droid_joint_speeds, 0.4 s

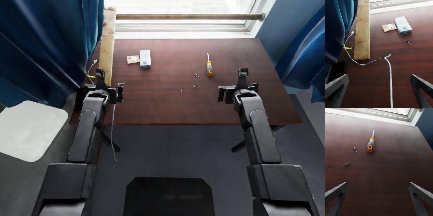R joints -7 8 0 -86 0 1 34, 616 -266 175, 85 -8 -52, 0 -99 14, 99. L joints 6 -10 0 87 1 1 -33, 609 282 178, 85 10 -51, 3 -99 -15, 99. Torso joints 0. Base. Camera 217 24 684, 50 3 -87, 2 -100 -2

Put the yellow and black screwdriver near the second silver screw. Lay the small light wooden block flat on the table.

[0.00, 0.00, 0.00, 0.00, 0.00, 0.00, 0.00, 0.01, 0.00, 0.00, 0.00, 0.00, 0.00, 0.00, 0.00, 0.01, 0.000, 0.048, 0.001, 0.004]
